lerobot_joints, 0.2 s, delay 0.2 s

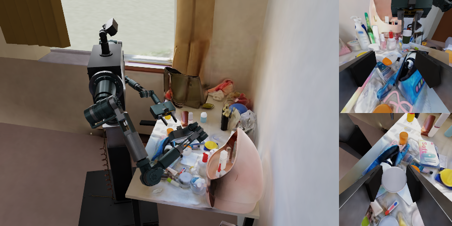R joints -63 50 58 -104 86 88 -65, 363 -195 169, -16 62 -77, 97 24 -1, 37. L joints -84 -70 153 -116 -14 21 10, 347 -15 156, 35 -90 -26, -93 -37 2, 63. Camera 149 -1369 1162, 11 82 -56, 99 -14 0
{"right_j1.pos": -63.0, "right_j2.pos": 49.9, "right_j3.pos": 57.8, "right_j4.pos": -103.8, "right_j5.pos": 85.6, "right_j6.pos": 88.0, "right_j7.pos": -65.3, "right_grip.pos": 46, "left_j1.pos": -84.1, "left_j2.pos": -70.4, "left_j3.pos": 153.0, "left_j4.pos": -115.5, "left_j5.pos": -13.8, "left_j6.pos": 20.5, "left_j7.pos": 9.5, "left_grip.pos": 79}

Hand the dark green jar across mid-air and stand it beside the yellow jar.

{"right_j1.pos": -56.8, "right_j2.pos": 61.0, "right_j3.pos": 54.4, "right_j4.pos": -98.9, "right_j5.pos": 80.2, "right_j6.pos": 90.4, "right_j7.pos": -61.3, "right_grip.pos": 40, "left_j1.pos": -97.1, "left_j2.pos": -76.5, "left_j3.pos": 158.7, "left_j4.pos": -105.1, "left_j5.pos": -24.2, "left_j6.pos": 20.7, "left_j7.pos": 13.7, "left_grip.pos": 77}
